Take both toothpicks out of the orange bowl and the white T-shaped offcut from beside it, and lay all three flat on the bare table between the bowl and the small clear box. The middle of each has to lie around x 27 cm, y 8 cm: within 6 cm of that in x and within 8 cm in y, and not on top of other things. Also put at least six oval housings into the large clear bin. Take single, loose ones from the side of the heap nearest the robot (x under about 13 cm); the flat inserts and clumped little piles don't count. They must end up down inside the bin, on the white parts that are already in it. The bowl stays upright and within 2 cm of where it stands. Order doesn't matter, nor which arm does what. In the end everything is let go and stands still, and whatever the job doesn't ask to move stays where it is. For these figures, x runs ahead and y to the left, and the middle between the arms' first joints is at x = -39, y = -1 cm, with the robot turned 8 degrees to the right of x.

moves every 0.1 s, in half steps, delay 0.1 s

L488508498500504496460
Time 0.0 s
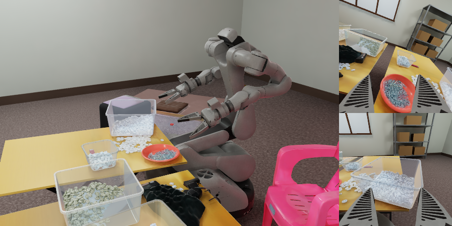C520 R484665764413538469466498594119e637599799 L514662640412536469456466583119e662623710

L478518496500508489460
L467516496500510489460e480574424
L463512497500512489460e474576409
L460516498496514488463
L458514497496514488487
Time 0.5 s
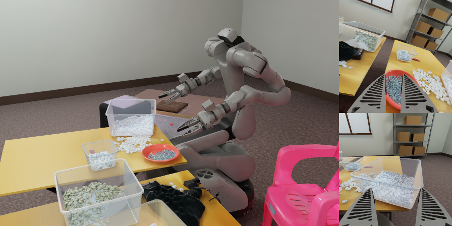C520 R484665764413538469466498594119e637599799 L510668639414545475459470586035e657636698

L455518494495516485500
L452524492491516484500e421572393
L454518491490514486500e432550397
L464518488490514486500
L466518489490514488500
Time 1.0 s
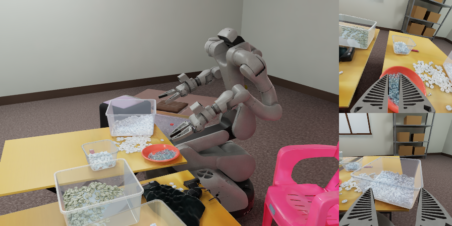C520 R484665764413538469466498594119e637599799 L500674638419556483467480592028e641651676

L467518490489512489500
L463540490483518483500
L460560487476524478500
L468564482480518486500
L478562483489510494500
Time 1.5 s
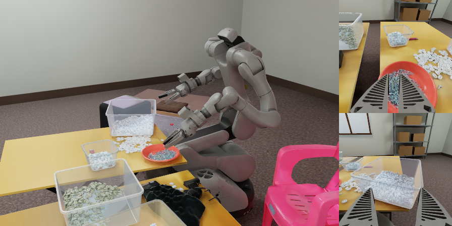C520 R484665764413538469466498594119e637599799 L491684636424564488480496598028e631651652

L492552493497504497500
L500538496e516474474
L503520499e513480482
L503510497
hold
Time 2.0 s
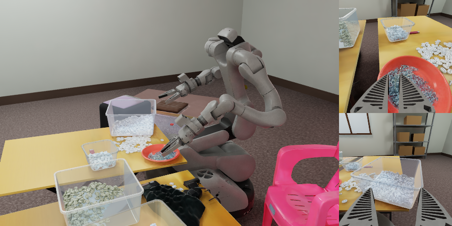C520 R484665764413538469466498594119e637599799 L489693635425565488483499599028e633646644

hold
hold
hold
L497504501498500499484
L495506502498500499484
L494504500499498502494
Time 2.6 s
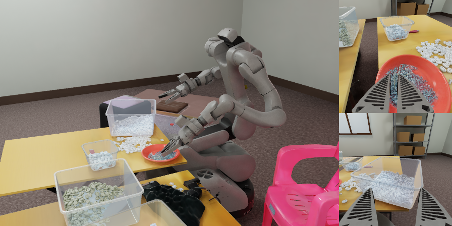C520 R484665764413538469466498594119e637599799 L489694636426566488483499599014e633645644

L494506498
L498512499e503486482
L500510500e501484479
L503508499
L504508501
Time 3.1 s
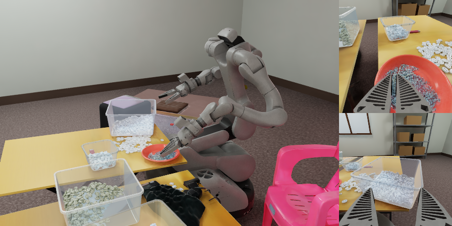C520 R484665764413538469466498594119e637599799 L487696635425565487482499598011e633644642

L506510502
L506510502
L506510502
L504508501e504488489
L504508500e504488489
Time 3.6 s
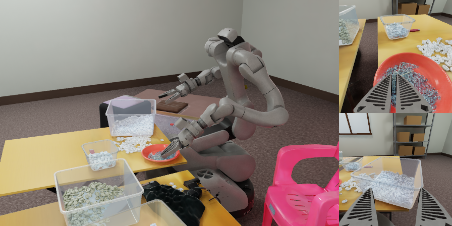C520 R484665764413538469466498594119e637599799 L488697636425565487482499598011e635643641

L506510500
L506512502
L507514503
L500500500
L500500500500500500500
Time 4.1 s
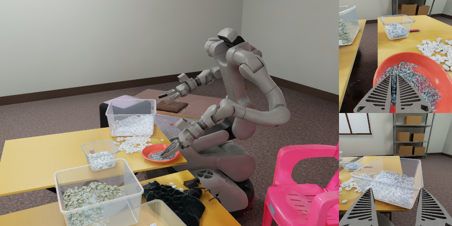C520 R484665764413538469466498594119e637599799 L488698636424564487482499598011e636641640

hold
hold
L502504501
L504506501
L504506501
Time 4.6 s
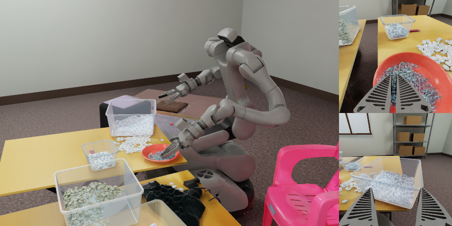C520 R484665764413538469466498594119e637599799 L488698636424564487482499598011e636641640

L504504501
L502504501
L502504501
L502504501
L502504501
L502504501
L502504501
L502504501500500500489
L502504501500500500489
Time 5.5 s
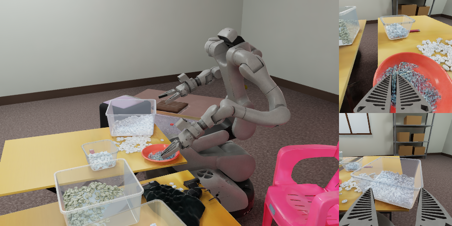C520 R484665764413538469466498594119e637599799 L488698636424564487482499598006e636641640

L503504497
L503504499
L503504499
L503502499
L503502499
L503504499
L503504499
L503502499
L503502499
L503504499
L503504499
L495476492499510497500
L489450485500518496500
L476446478499520497500
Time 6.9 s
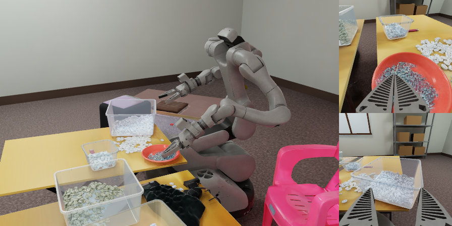C520 R484665764413538469466498594119e637599799 L488696635425565490486499599000e635640638

L468456477499518497500
L479476481498510499500
L489486489e492486482
L496494499
L498496499
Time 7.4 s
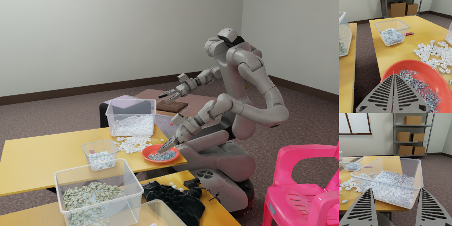C520 R484665764413538469466498594119e637599799 L484689632425566498497500600000e630635629

L497496501
L497494501
L497496501
L498496499
hold
hold
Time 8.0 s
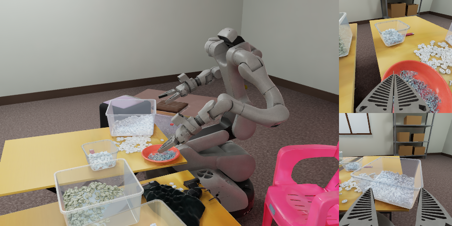C520 R484665764413538469466498594119e637599799 L484689631425566498496500600000e629634628

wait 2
L486484497
L472470494500502500500
L438474479500510500500
L408484467500516500500e411454430
L392484453497516501500e401442428
L389486448495514502500
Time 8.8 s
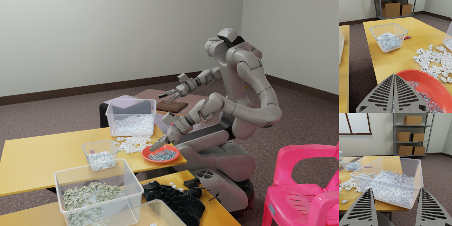C520 R484665764413538469466498594119e637599799 L471687630426567506505497600000e617631621

L401508450494512504500
L412528456496510505500
L444544468
L469544475
L488542493
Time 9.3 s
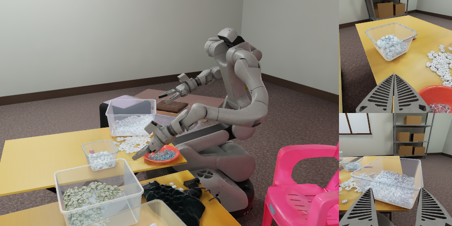C520 R484665764413538469466498594119e637599799 L452696622426566511514500599000e599625614

L494532498
L496516499
L498506499
hold
hold
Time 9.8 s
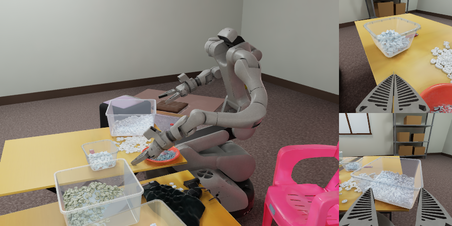C520 R484665764413538469466498594119e637599799 L451701622425566511514499599000e598627615

L500500500500500500528
L500496500500500500528
L500478500500500500519
L502458501
L511446506501518498500
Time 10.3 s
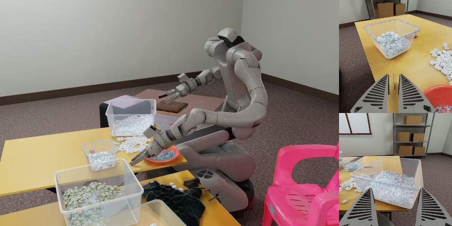C520 R484665764413538469466498594119e637599799 L451698622425565511514499599027e598626614

L517444511501532498500
L526442504497536501500
L534450511497536501500
L548468520497540501500
L557478526497542501500
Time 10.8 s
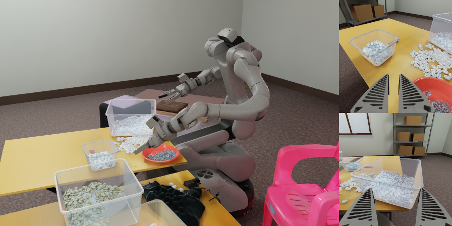C520 R484665764413538469466498594119e637599799 L458686628432565534543498590027e598613609

L563490530497544501500
L565494533497546501500
L566504535497546501500
L563510537499546502500
L549528529499528502500
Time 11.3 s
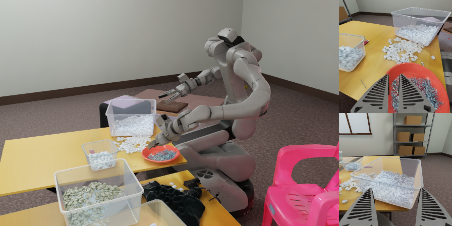C520 R484665764413538469466498594119e637599799 L476686639452566558577498564027e598608607

L531540520499506502500
L523546513
L514538508
L504520501
L500508500
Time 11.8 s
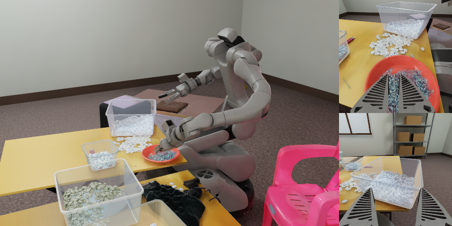C520 R484665764413538469466498594119e637599799 L482694643457566561581499558027e598610608

hold
hold
L499508502500500500485
L499512504500500500485
L497510503500500500494
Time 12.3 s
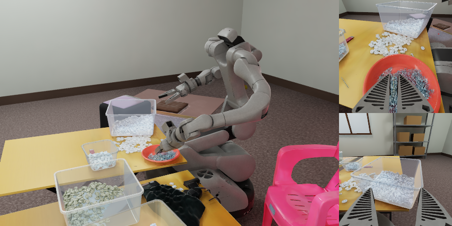C520 R484665764413538469466498594119e637599799 L482695643457566562581499558015e598611608

L497508501
L498508499
L498510499
L499508497e495490496
L499506497e495488496
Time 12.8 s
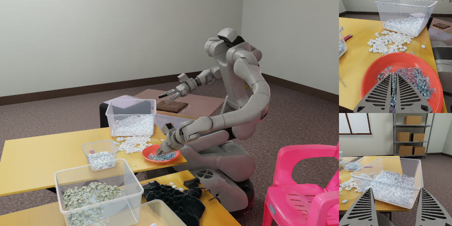C520 R484665764413538469466498594119e637599799 L482698644457566562581499558011e597612608

L500504489
L502508490
L500500500
L500500500500500500500
hold
